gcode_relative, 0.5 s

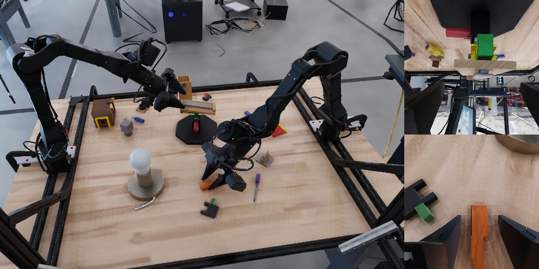R -137 -3 21, -23 66 -71, 95 32 0, 38. L 133 43 149, -12 -79 -59, 99 -15 -1, 79. Camera -659 95 726, 72 -11 -69, -15 -99 0

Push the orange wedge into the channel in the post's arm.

T1 G91 G1 X-1.4 Y5.6 Z-5.5 A-0.2 B0.1 C-0.3 S0.0
T2 G91 G1 X0.0 Y0.0 Z0.0 A0.0 B0.0 C0.0 S79.3
